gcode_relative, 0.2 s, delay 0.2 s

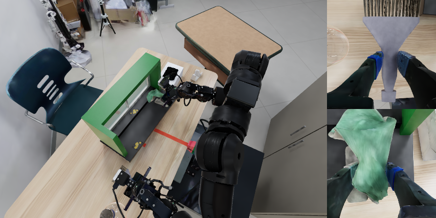R 298 -145 113, 60 -9 -79, -14 -99 1, 31. L 226 293 120, 50 -8 -86, -6 -100 6, 20. Camera 66 328 902, 22 -45 -87, -90 -44 0

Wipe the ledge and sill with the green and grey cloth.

T1 G91 G1 X11.5 Y-7.0 Z-6.4 A-0.5 B-0.7 C-0.4 S0.0
T2 G91 G1 X0.0 Y0.0 Z0.0 A0.0 B0.0 C0.0 S4.8
